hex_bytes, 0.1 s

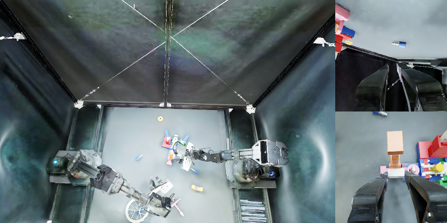R 74 1172 262, -70 69 16, 26 4 97, 23. L -46 1167 149, -29 61 74, -81 25 -53, 13. Camera 1269, 2 90 43, 100 -3 0

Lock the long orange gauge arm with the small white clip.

7FA807805800800800FFF800800800800800800C8F
